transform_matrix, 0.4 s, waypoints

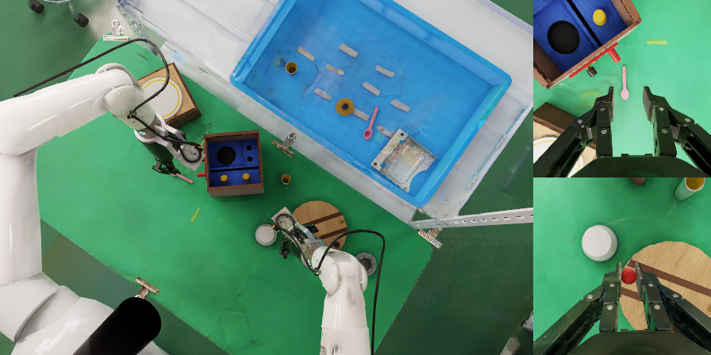R 430 -141 104, 8 34 -94, 97 -23 0, 16. L 396 194 188, -6 -20 -98, -99 -13 9, 34. Camera 329 -141 1539, 13 10 -99, 60 -80 0
right matrix: 0.220 0.972 0.079 0.430 0.912 -0.233 0.338 -0.141 0.347 -0.003 -0.938 0.104; gripper: 0.016
left matrix: 0.146 -0.988 -0.058 0.396 -0.970 -0.132 -0.204 0.194 0.194 0.086 -0.977 0.188; gripper: 0.034

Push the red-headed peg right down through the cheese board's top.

right matrix: 0.227 0.971 0.080 0.427 0.910 -0.240 0.338 -0.151 0.347 -0.003 -0.938 0.090; gripper: 0.002
left matrix: 0.146 -0.988 -0.058 0.396 -0.970 -0.131 -0.205 0.194 0.195 0.086 -0.977 0.188
